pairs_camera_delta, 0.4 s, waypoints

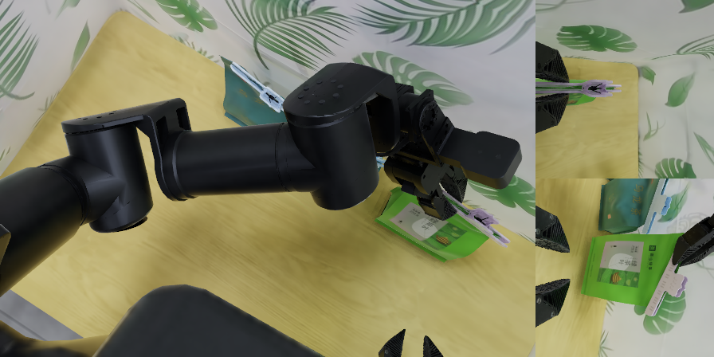R 219 241 766, 24 -70 68, 96 28 -5, 32. L 268 36 741, 54 45 71, -52 84 -14, 13. Camera 987, 0 -17 -98

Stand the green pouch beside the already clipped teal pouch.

R: position x=+0 y=+0 z=+0 rotation rx=+0.0 ry=+0.0 rz=+0.0 grip=+1 | L: position x=+6 y=-5 z=+16 rotation rx=-0.4 ry=-0.8 rz=-3.8 grip=-13
